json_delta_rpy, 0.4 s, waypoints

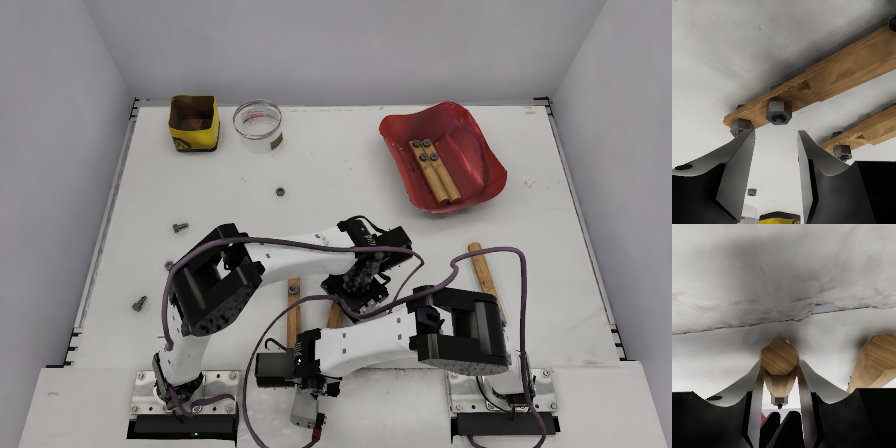R 94 28 21, 28 -6 -96, 21 98 0, 27. L 200 2 55, 1 1 -100, -64 76 0, 38. Camera -164 18 978, 49 0 -87, -1 -100 0

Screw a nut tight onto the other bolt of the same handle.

{"right": {"position": {"x": -4.4, "y": -0.6, "z": -1.2}, "rotation": {"roll": -0.2, "pitch": 1.6, "yaw": -0.2}, "grip": 0.00}, "left": {"position": {"x": -1.6, "y": 4.0, "z": 0.6}, "rotation": {"roll": 0.4, "pitch": 0.0, "yaw": 52.6}, "grip": 0.42}}
